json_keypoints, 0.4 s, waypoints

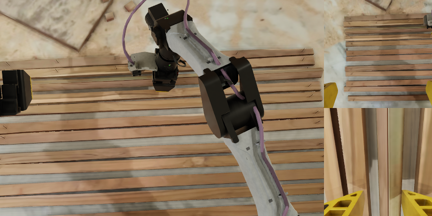R 449 -5 33, -12 19 -97, 99 0 -12, 39. L 276 278 419, 46 0 -89, 0 -100 -1, 94. Camera 55 10 922, 33 -2 -94, -5 -100 0
{"right": {"points": [463.2, -27.7, 149.4, 419.3, -4.6, 36.2, 478.2, -4.6, 28.9]}, "left": {"points": [221.2, 277.6, 525.2, 275.8, 220.9, 418.1, 276.3, 335.3, 418.9]}}

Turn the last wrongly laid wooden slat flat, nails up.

{"right": {"points": [461.2, -25.5, 168.7, 439.3, -5.4, 51.6, 468.4, -5.9, 49.7]}, "left": {"points": [221.1, 277.6, 525.3, 275.8, 220.9, 418.2, 276.2, 335.3, 419.0]}}
